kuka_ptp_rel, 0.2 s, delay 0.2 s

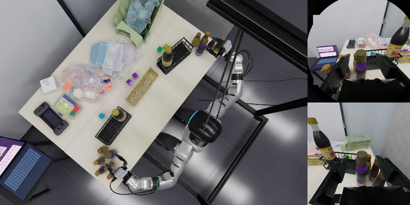R joints 16 -57 -54 23 50 14 54, 236 -449 202, 100 3 -5, 3 -100 -1, 68. L joints 15 57 55 6 -48 25 -47, 263 406 204, 99 -9 -10, -9 -100 1, 64. Camera 157 174 1410, 10 -12 -99, -78 -62 0

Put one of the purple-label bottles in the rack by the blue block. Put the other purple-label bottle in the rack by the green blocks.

R: PTP_REL {A1 0.13, A2 0.16, A3 0.06, A4 -0.35, A5 0.07, A6 0.02, A7 -0.20}
R: GRIP(69.1)
L: PTP_REL {A1 0.10, A2 -0.04, A3 0.03, A4 -0.11, A5 -0.05, A6 -0.02, A7 -0.03}
L: GRIP(63.9)
